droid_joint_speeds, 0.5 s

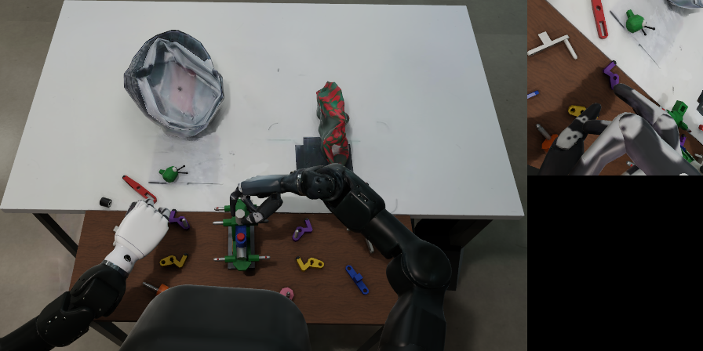R joints -69 -28 57 24 21 -3 44, 439 28 174, -74 62 -27, 63 77 5, 18, tips -74 92 151, -80 134 160, -83 101 130, -110 121 131, -96 103 84. L joints -25 47 -30 -38 82 6 -40, 437 212 159, 44 -14 -89, 60 -69 40, 34, tips 65 95 155, 70 149 160, 74 111 130, 101 133 132, 88 112 84. Camera 28 -40 1102, 49 2 -87, 5 -100 1

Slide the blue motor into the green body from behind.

[0.00, -0.01, 0.00, 0.00, 0.00, -0.01, 0.00, 0.53, -0.001, -0.007, 0.002, -0.001, 0.011, 0.002, 0.000, 0.000, 0.000, 0.000, 0.000, 0.000, 0.000, 0.000, 0.000, 0.00, 0.00, 0.00, 0.00, 0.00, 0.00, 0.00, 0.54, 0.000, 0.000, 0.000, 0.000, 0.000, 0.000, 0.000, 0.000, 0.000, 0.000, 0.000, 0.000, 0.000, 0.000, 0.000]
